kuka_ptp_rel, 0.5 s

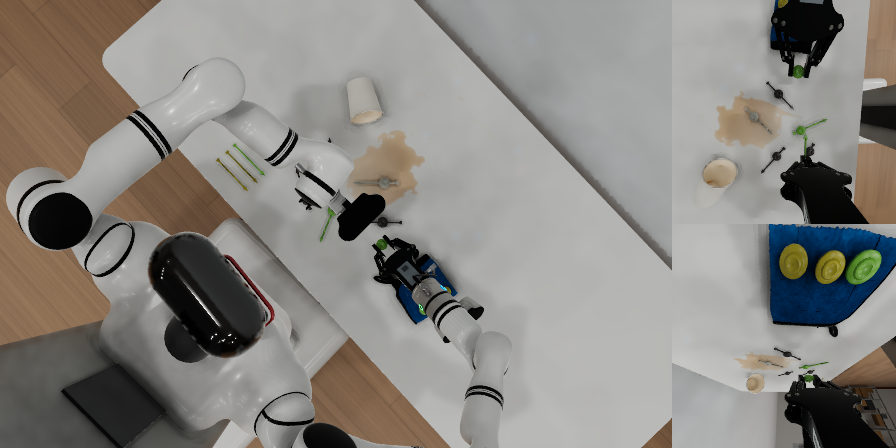R joints 25 80 33 62 144 -48 -117, 288 -113 79, 9 78 -61, -99 10 -2, 20. L joints -83 -103 160 75 -81 -67 9, 278 57 72, 0 8 -100, -100 4 0, 2. Camera 197 -74 1321, 5 5 -100, 69 -72 0

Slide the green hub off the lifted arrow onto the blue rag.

R: PTP_REL {A1 -14.99, A2 -2.49, A3 8.82, A4 -9.60, A5 7.67, A6 -6.91, A7 -10.31}
R: GRIP(12.8)
L: PTP_REL {A1 20.85, A2 16.99, A3 5.69, A4 17.75, A5 13.33, A6 6.76, A7 3.01}
L: GRIP(0.0)
